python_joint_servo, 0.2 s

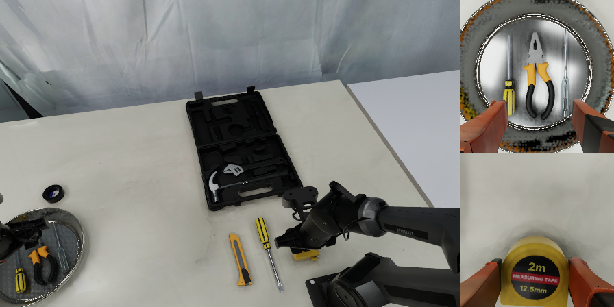R joints 21 70 -13 -8 32 29, 131 -255 36, 12 -2 -99, 0 -100 2, 55. L joints 12 71 -32 8 40 -15, 214 350 120, 25 9 -96, 33 -94 -1, 59. Camera -92 -15 717, 60 -15 -78, -21 -98 2
right.servo_j([0.363, 1.223, -0.223, -0.134, 0.552, 0.498])
right.gripper.move(0.055)
left.servo_j([0.210, 1.238, -0.555, 0.143, 0.691, -0.267])
left.gripper.move(0.059)

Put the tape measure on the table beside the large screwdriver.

right.servo_j([0.371, 1.228, -0.230, -0.126, 0.538, 0.500])
right.gripper.move(0.070)
left.gripper.move(0.060)
